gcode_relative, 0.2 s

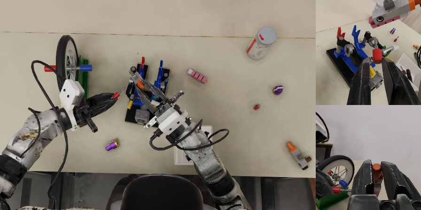R 292 53 227, 67 70 25, 65 -71 25, 12. L 280 124 160, 51 -81 -29, -73 -58 36, 10. Camera 72 8 938, 25 1 -97, 5 -100 0

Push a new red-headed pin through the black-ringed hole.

T1 G91 G1 X0.0 Y0.0 Z0.0 A0.0 B0.0 C0.0 S0.0
T2 G91 G1 X3.0 Y-4.7 Z2.4 A-0.4 B-0.2 C-0.5 S0.0
